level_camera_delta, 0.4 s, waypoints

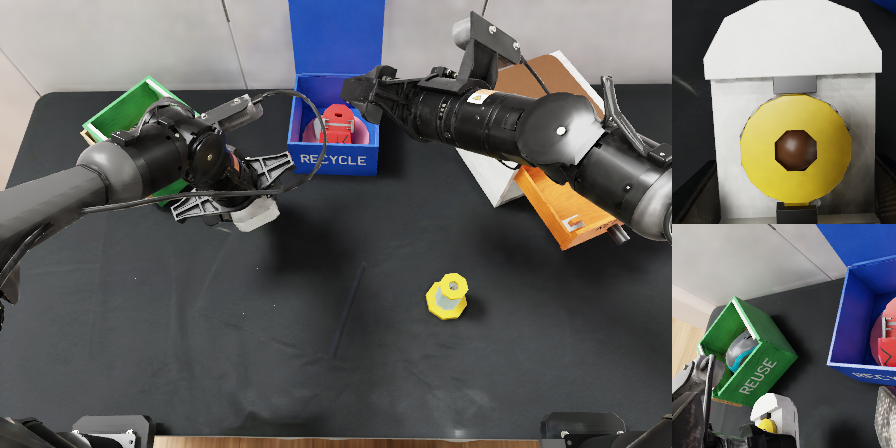R 34 437 374, -62 48 62, 72 65 22, 76. L -141 606 338, 10 97 24, 91 -18 37, 60. Camera 718, -3 90 44, 100 3 0

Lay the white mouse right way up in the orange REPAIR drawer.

R492495517453504539501 L530413525499477446489
